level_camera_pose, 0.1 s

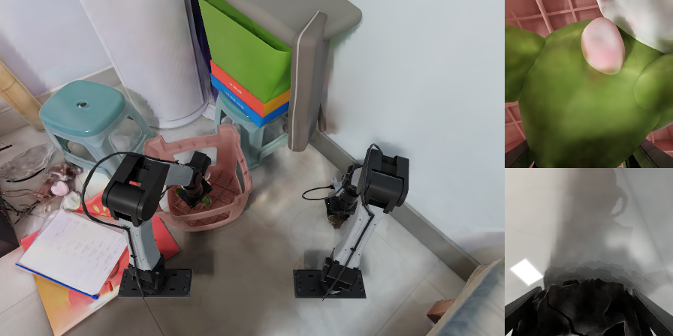R 351 994 424, 0 100 -1, 100 0 9, 73. L -190 937 459, -5 98 19, 69 -11 72, 56. Camera 1014, 1 85 53, 100 -2 0
R588749356500600499600500509073 L452734365495598519569489572056

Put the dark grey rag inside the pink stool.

R588750356500600499600500510064 L450740359493599511569497572092
